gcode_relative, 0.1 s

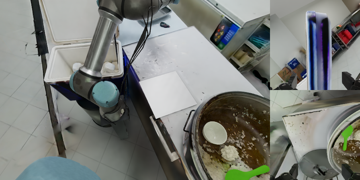R 378 -370 684, 48 -2 -88, 1 100 -2, 88. L 148 943 470, -99 13 -6, 14 78 -61, 88. Camera 62 2 1009, 12 47 -88, 97 -24 0

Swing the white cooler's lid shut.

T2 G91 G1 X-1.0 Y-3.7 Z2.7 A1.3 B-0.1 C0.4 S87.6
